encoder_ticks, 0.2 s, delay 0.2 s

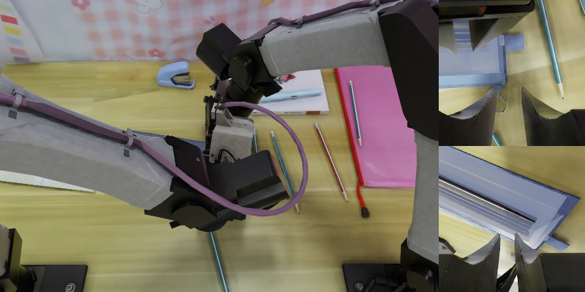R joints 44 113 75 -39 -19 45, 221 9 29, -7 39 -92, -1 -92 -39, 16. L joints -78 101 55 -20 -39 -57, 154 -21 27, 68 -18 -71, -23 -97 3, 28. Camera -141 -5 590, 58 0 -82, 0 -100 0
2543,3333,2902,1604,1827,2564,16,1158,3194,2671,1818,1606,1394,28

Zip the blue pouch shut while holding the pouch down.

2547,3329,2904,1590,1859,2573,19,1157,3157,2699,1730,1601,1394,29
